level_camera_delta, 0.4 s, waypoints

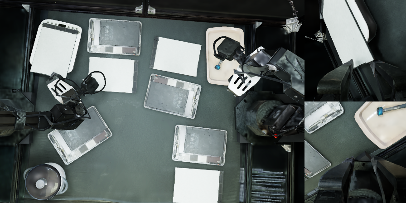R 307 676 119, 1 100 0, 65 0 76, 26. L -304 801 143, -44 55 71, 30 84 -46, 26. Camera 840, 6 100 7, 100 -6 0

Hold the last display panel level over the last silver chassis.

R500501499500501500501 L496500500500500501501
